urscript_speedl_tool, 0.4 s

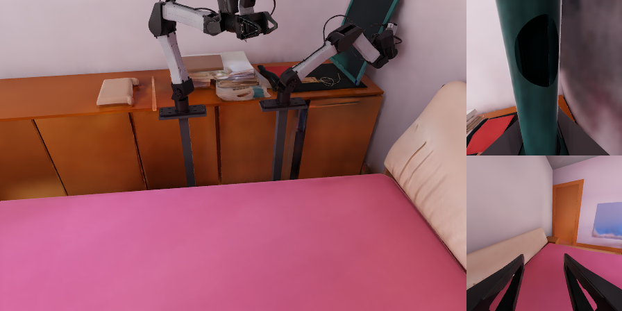R 94 281 997, 53 -17 -83, -84 1 -54, 59. L 708 525 1675, -10 -11 99, 96 26 13, 16. Camera 926, -1 61 80, 100 1 0

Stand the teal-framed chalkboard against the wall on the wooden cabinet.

speedl(in_tool([0.000, 0.000, 0.000, 0.00, 0.00, 0.00]), a=5) # right
rq_move(99) # right
speedl(in_tool([-0.044, 0.013, -0.004, 0.02, 0.05, 0.01]), a=5) # left
rq_move(255) # left
